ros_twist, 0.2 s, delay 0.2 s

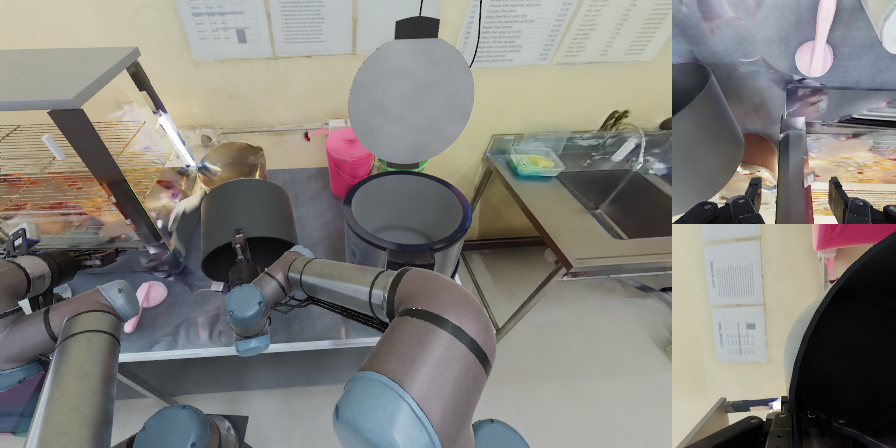R 460 283 296, 94 31 15, 14 5 -99, 7. L 337 578 350, 77 8 -63, -11 99 0, 61. Camera -85 -9 916, 69 3 -72, 4 -100 0

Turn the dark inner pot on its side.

right_twist: {linear: {x: 0.047, y: 0.005, z: -0.001}, angular: {x: -0.01, y: 0.15, z: 0.00}}
right_gripper: {position: 0.000}
left_twist: {linear: {x: 0.000, y: 0.000, z: 0.000}, angular: {x: 0.00, y: 0.00, z: 0.00}}
left_gripper: {position: 0.060}
